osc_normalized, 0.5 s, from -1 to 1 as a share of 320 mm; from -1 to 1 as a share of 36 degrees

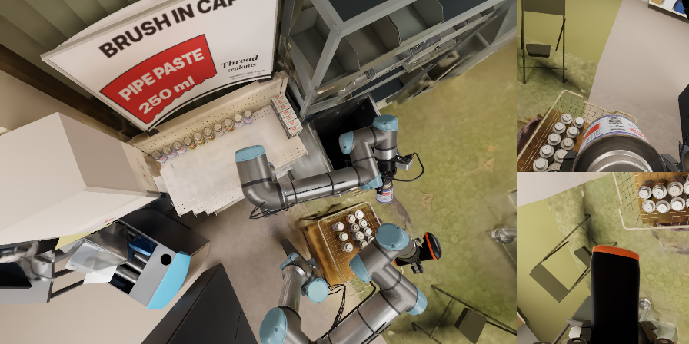R 363 -174 519, 45 -59 -67, 35 81 -48, 40. L 435 85 452, -4 -75 -66, -95 -18 27, 65. Camera -73 251 1365, 6 14 -99, 90 -44 -1

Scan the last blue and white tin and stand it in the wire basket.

[0.000, 0.000, 0.000, 0.000, 0.000, 0.000, 0.99, -0.078, -0.262, 0.057, -0.134, 0.240, -0.122, 0.43]
